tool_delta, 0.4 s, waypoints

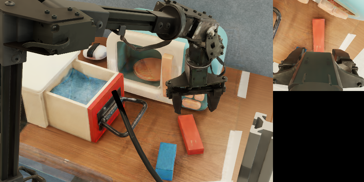R 100 456 503, 1 100 1, 99 -1 12, 48. Camera 543, 0 64 76, 100 0 0

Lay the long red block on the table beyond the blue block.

done
